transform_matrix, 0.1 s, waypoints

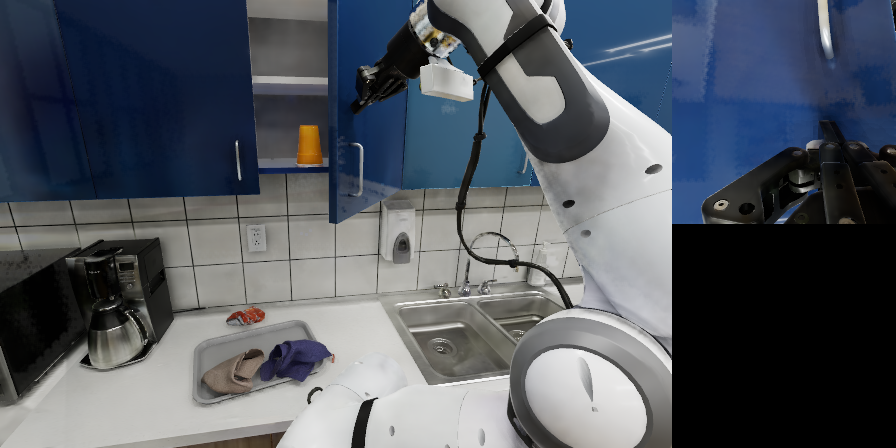R 264 -70 795, 68 47 -56, -57 82 0, 0. Camera -364 86 751, 94 -17 -28, -18 -98 0
matrix: -0.463 -0.571 0.678 0.264 -0.321 0.821 0.472 -0.070 -0.826 0.001 -0.564 0.795; gripper: 0.000

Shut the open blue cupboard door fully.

matrix: -0.496 -0.473 0.729 0.316 -0.266 0.881 0.391 -0.016 -0.827 -0.001 -0.563 0.787
